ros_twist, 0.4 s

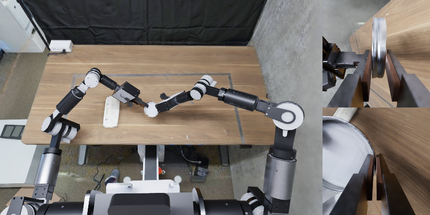R 520 -49 143, 20 56 -81, 61 -71 -34, 3. L 508 18 173, -28 -77 -57, 20 53 -82, 13. Camera 43 -45 1098, 44 -2 -90, -1 -100 2

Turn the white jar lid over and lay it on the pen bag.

right_twist: {linear: {x: 0.000, y: 0.000, z: 0.000}, angular: {x: 0.00, y: 0.00, z: 0.00}}
right_gripper: {position: 0.022}
left_twist: {linear: {x: 0.000, y: 0.000, z: 0.000}, angular: {x: 0.00, y: 0.00, z: 0.00}}
left_gripper: {position: 0.009}
